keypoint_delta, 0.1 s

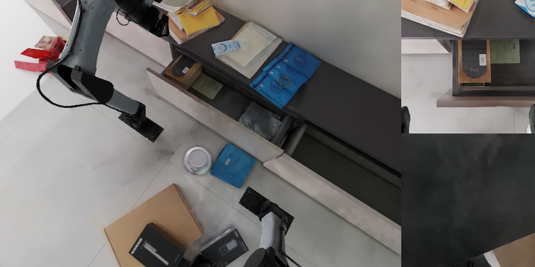R 2 899 -255, -15 98 13, -75 -20 64, 0. L -158 498 561, 27 88 39, 83 0 -56, 98. Camera 959, 0 95 31, 100 0 0

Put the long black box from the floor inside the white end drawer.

R508512492521498519521498519 L500500500500500500500500500
